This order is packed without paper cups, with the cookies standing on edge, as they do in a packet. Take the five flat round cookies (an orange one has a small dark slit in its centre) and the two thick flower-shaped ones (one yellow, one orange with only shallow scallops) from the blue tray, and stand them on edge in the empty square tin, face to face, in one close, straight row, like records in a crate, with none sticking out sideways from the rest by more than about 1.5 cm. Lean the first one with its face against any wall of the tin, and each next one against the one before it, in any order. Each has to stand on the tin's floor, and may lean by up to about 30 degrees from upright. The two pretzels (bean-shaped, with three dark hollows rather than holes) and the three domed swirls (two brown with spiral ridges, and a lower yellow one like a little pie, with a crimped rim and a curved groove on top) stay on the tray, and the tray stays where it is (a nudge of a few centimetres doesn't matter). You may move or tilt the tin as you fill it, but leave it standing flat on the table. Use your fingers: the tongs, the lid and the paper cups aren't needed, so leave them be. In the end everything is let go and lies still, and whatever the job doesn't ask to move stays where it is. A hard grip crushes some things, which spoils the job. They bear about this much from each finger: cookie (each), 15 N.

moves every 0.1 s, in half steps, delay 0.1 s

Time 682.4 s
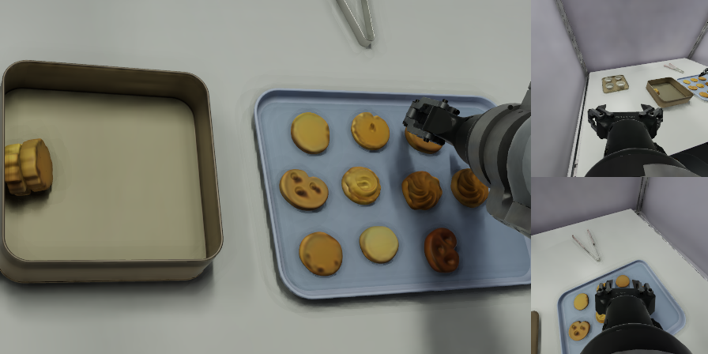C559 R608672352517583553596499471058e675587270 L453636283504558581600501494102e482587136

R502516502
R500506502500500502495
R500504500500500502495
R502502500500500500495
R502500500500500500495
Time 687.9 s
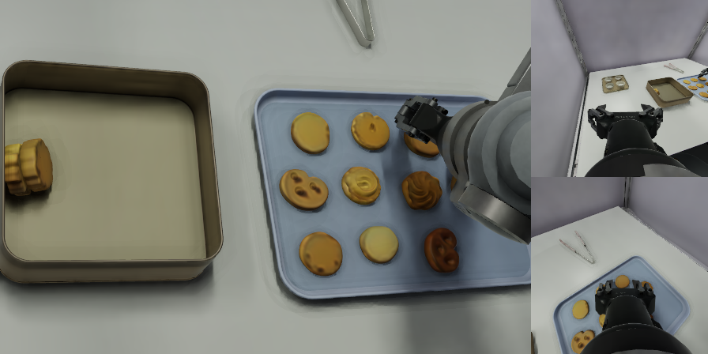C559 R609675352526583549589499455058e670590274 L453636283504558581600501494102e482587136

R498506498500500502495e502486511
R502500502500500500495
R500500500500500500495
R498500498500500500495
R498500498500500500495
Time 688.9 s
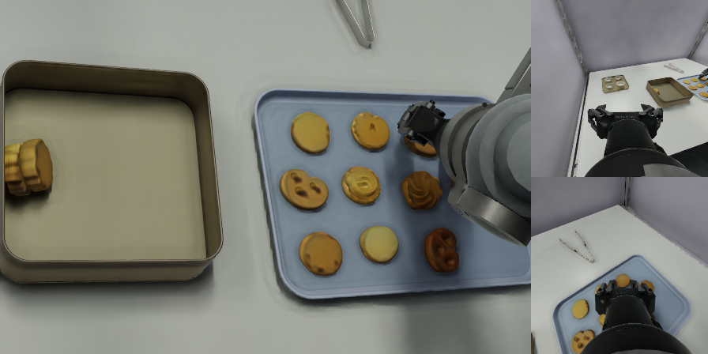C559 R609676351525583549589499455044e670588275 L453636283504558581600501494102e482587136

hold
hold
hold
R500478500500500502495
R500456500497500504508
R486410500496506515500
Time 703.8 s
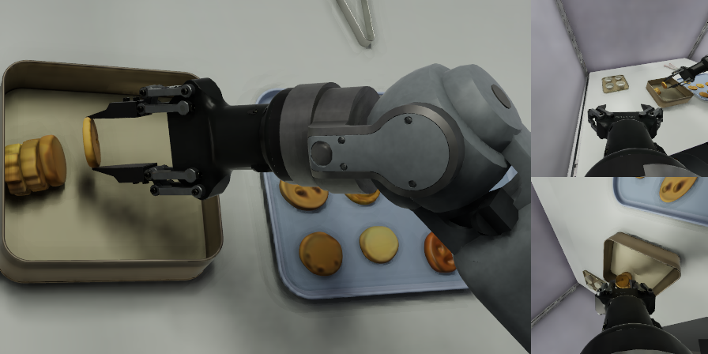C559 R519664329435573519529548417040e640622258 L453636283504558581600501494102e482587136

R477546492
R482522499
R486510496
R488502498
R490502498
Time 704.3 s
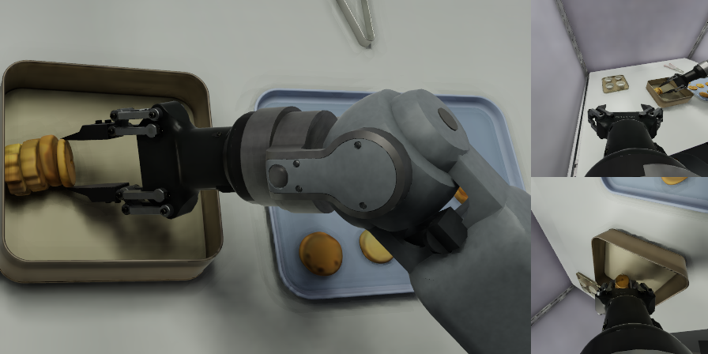C559 R516672327435574519529547416040e635626254 L453636283504558581600501494102e482587136

R492500499500500500514
R496500499500500500508
R496500499500500500505
hold
hold
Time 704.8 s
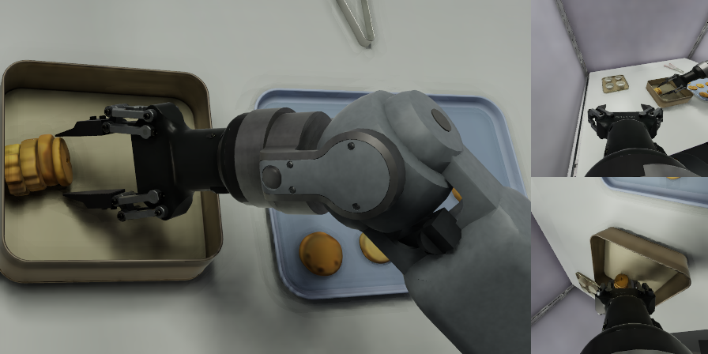C559 R515672327435574519529546416049e635626254 L453636283504558581600501494102e482587136

hold
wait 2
R506488501
R512478502
R530448505510490485500
R547424509519480471500
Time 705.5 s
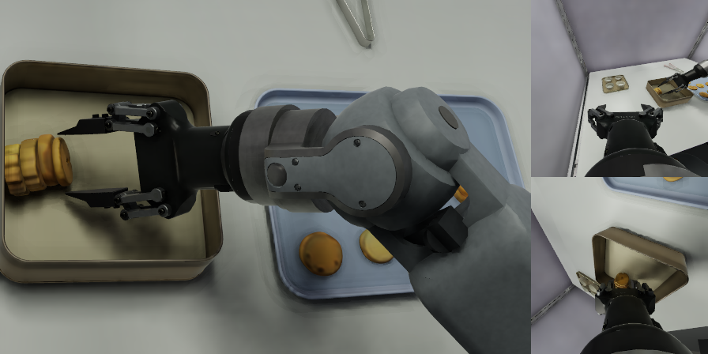C559 R517670327437575518531546417049e636624256 L453636283504558581600501494102e482587136

R558412517526472466510
R568422519526470464510
R583448523526472462507
R589464528528472462500
R597486527526472462500
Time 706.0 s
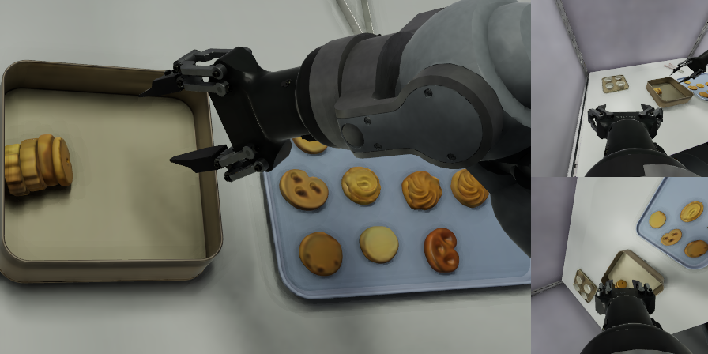C559 R534655331458588523563546438058e645612273 L453636283504558581600501494102e482587136

R597494527524472461500
R599498528525472459500e555430535
R597498527525472459500e556426531
R601502528525472459500
R597510525525472459500
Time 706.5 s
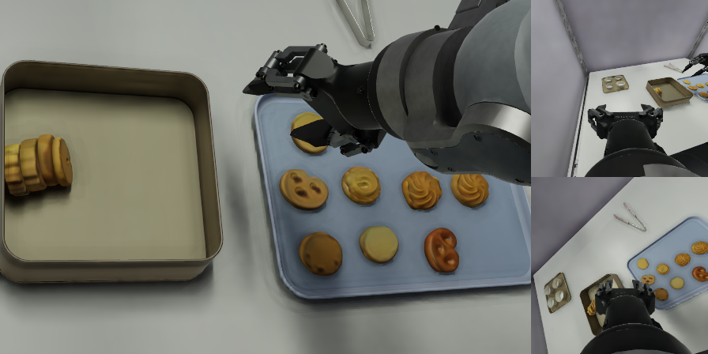C559 R558654339483592537589530466058e657598280 L453636283504558581600501494102e482587136

R584536519525472459500
R569560513522472461500
R538568500515478470500e506492501
R523566496510484475500e493500507
R509540497506490485500
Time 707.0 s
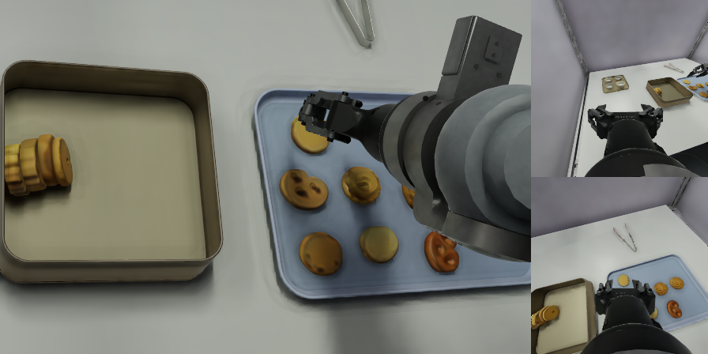C559 R575664344501585553599504490058e663593279 L453636283504558581600501494102e482587136

R503522496503494492500
R500508498
R501506494
R501504496
R501502496
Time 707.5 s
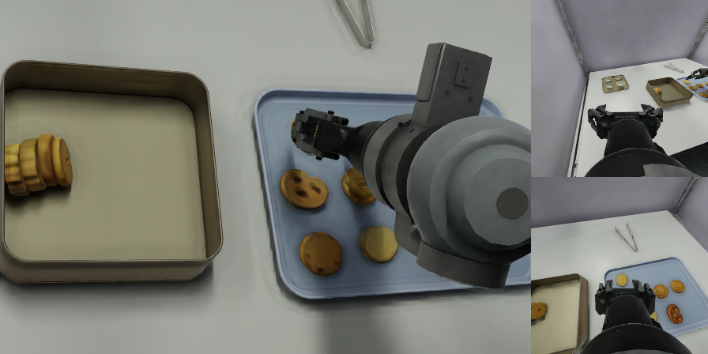C559 R575668344504583556600499494058e661594280 L453636283504558581600501494102e482587136

R501502496
R501502496
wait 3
R499512508500500500495
R500522514500500500495
R501534516
R504538515
R503530509
R503518505
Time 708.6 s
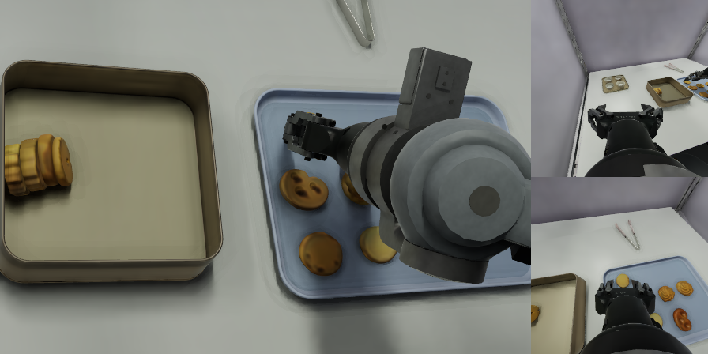C559 R575674346504583555600499495054e660595280 L453636283504558581600501494102e482587136

R500506502500502500495
R500504502500502500495
R500502502500500500495
R502502502500500500495e501492508
R502500500500500500495e501492508
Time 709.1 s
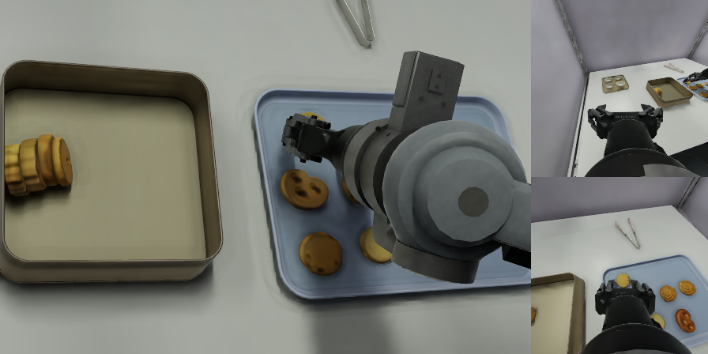C559 R575676346504583555600499494049e659596280 L453636283504558581600501494102e482587136

R503498505500500500495
R502500502500500500495
R502500502500500500495
R502500502500500500495
hold
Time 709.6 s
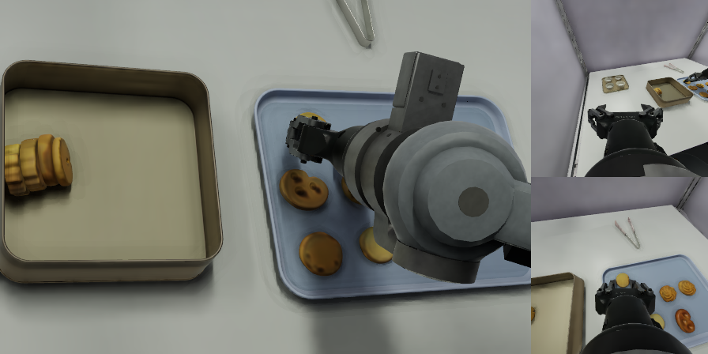C559 R575676347504583555600499494041e660595281 L453636283504558581600501494102e482587136

hold
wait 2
R500500500500500500495
R500500500500500500495
R500500500500500500495
R500500500500500500508
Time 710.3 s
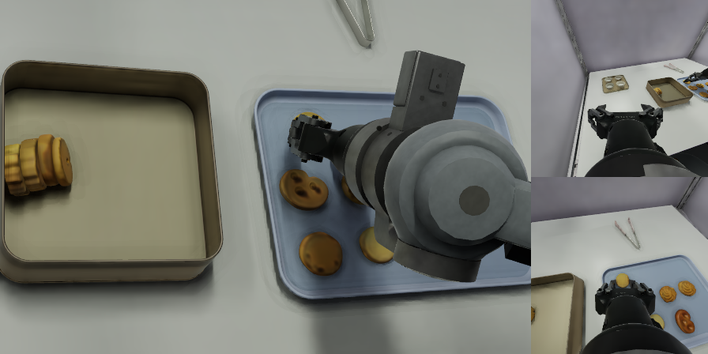C559 R575676347504583555600499495039e660594281 L453636283504558581600501494102e482587136

hold
hold
R500478500498502502500
R500454500497504504500
R482408499494510515500
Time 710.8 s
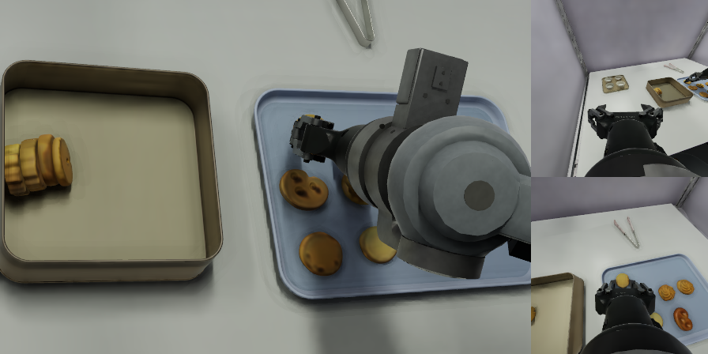C559 R576674346504584554600500493039e660594281 L453636283504558581600501494102e482587136

R467378493486516526500
R458398497492514523500
R458438499498510516500
R471482489497502508500
R488488500e497494508
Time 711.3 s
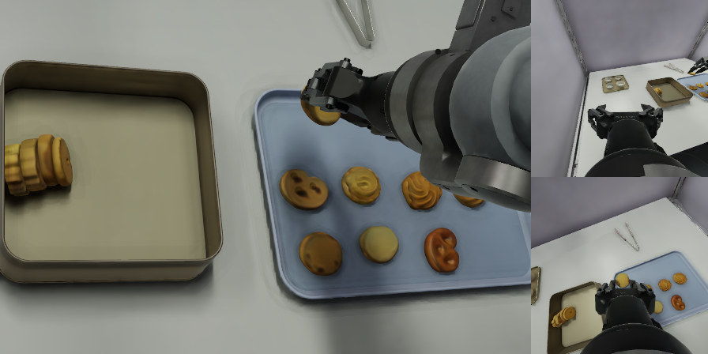C559 R569656344497589546598513482039e661590284 L453636283504558581600501494102e482587136

R498496502
R498496500
R496498497
R496498497
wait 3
R490498496495504505500
R483498493493508509500
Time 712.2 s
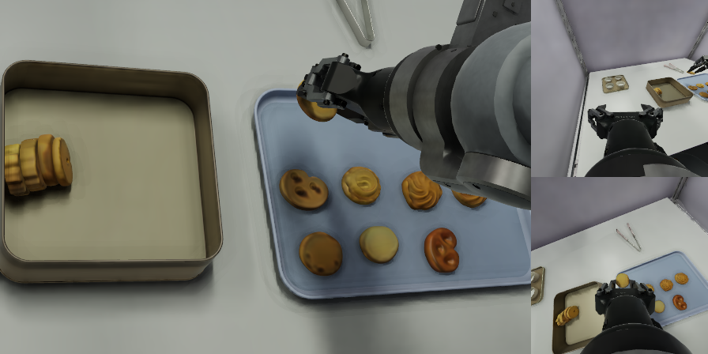C559 R568655344495589546597514482039e660590284 L453636283504558581600501494102e482587136

R461496490486516522500
R447500479481522531500e493502505
R438498480478526535500e493504503
R438496480478524535500
R434494482478526537500
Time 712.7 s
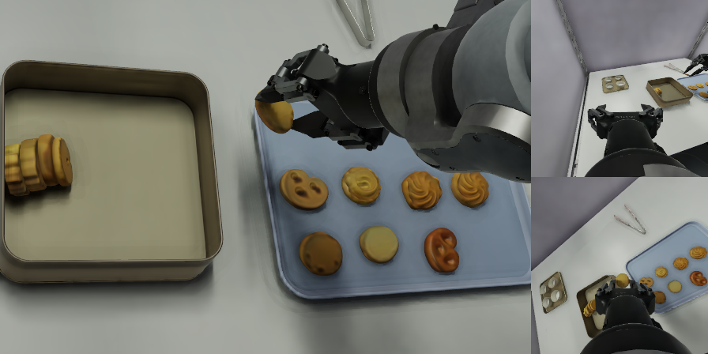C559 R555654339480592534587532463039e658592285 L453636283504558581600501494102e482587136

R437498478478526537500
R435498478478526537500
R437500476476526537500
R437504478476526537500
R436510480476526537500
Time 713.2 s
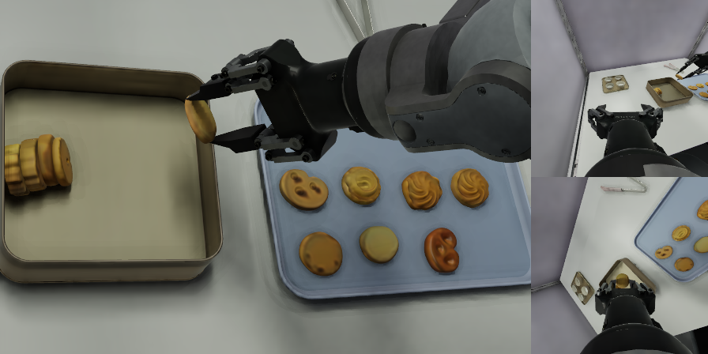C559 R539653333456587523562548438039e655601278 L453636283504558581600501494102e482587136

R438518480476526535500
R440524482476526535500e458582422
R453526489479520529500e454580418
R463526490482518525500
R482516499490512515500
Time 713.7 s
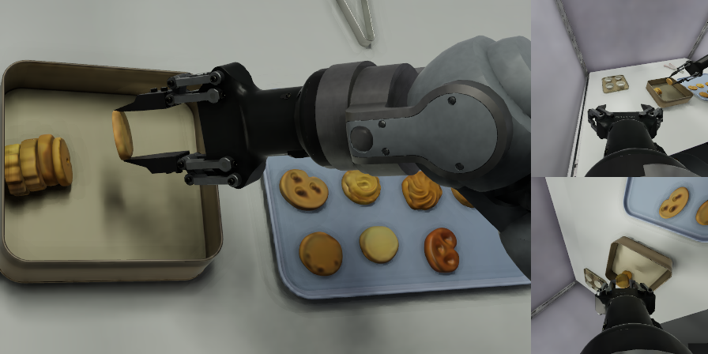C559 R524656329436575518534548419039e647616265 L453636283504558581600501494102e482587136

R492512497495506505500e475528464
R498504502e480522475
R496502497
hold
hold
